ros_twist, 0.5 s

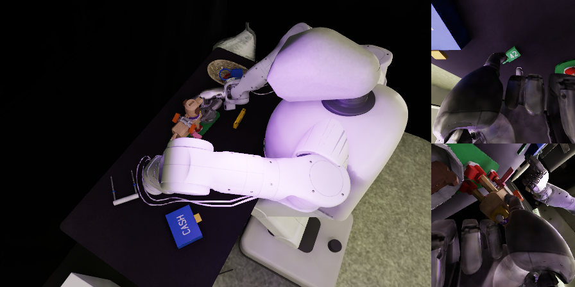R 508 -23 91, 8 86 -50, -100 8 -1, 55, tips -54 -63 202, -53 -132 202, -25 -77 96, -5 -81 91, 14 -87 80. L 386 234 49, 6 1 -100, 19 -98 1, 43, tips -46 70 198, -44 121 198, -22 72 103, -2 75 100, 16 82 87. Camera 62 534 1045, 27 -43 -86, -85 -53 0

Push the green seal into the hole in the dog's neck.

right_twist: {linear: {x: 0.001, y: 0.000, z: 0.000}, angular: {x: 0.00, y: 0.00, z: 0.00}}
right_gripper: {position: 0.039}
right_thumb: {thumb_x: 0.000, thumb_y: 0.000, thumb_z: 0.000}
right_index: {index_x: 0.000, index_y: 0.000, index_z: 0.000}
right_middle: {middle_x: 0.000, middle_y: 0.000, middle_z: 0.000}
right_ring: {ring_x: 0.000, ring_y: 0.000, ring_z: 0.000}
right_little: {little_x: 0.000, little_y: 0.000, little_z: 0.000}
left_twist: {linear: {x: 0.006, y: 0.000, z: -0.020}, angular: {x: 0.00, y: 0.00, z: -0.12}}
left_gripper: {position: 0.045}
left_thumb: {thumb_x: 0.000, thumb_y: 0.000, thumb_z: 0.000}
left_index: {index_x: 0.000, index_y: 0.000, index_z: 0.000}
left_middle: {middle_x: 0.000, middle_y: 0.000, middle_z: 0.000}
left_ring: {ring_x: 0.000, ring_y: 0.000, ring_z: 0.000}
left_little: {little_x: 0.000, little_y: 0.000, little_z: 0.000}
